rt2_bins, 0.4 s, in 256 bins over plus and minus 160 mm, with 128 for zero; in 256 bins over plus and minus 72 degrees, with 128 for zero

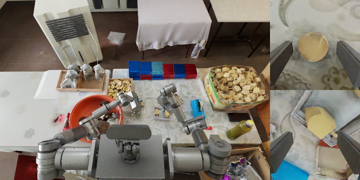R 434 -267 80, -2 -26 -97, 79 59 -17, 53. L 527 -56 24, 18 -53 -83, -95 -31 0, 51. Camera -130 -37 1306, 53 3 -85, 1 -100 -2

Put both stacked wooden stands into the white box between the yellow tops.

0 128 128 128 128 128 128 84 128 128 136 128 128 128 96
